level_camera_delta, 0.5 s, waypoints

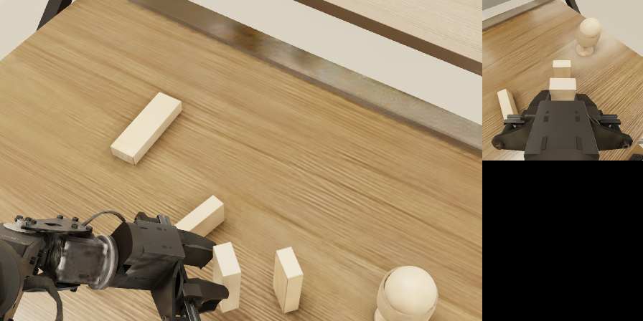R -26 495 273, 76 61 24, 31 -1 -95, 29. Camera 576, 0 79 62, 100 0 0

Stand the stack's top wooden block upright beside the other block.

R499516499501500497471
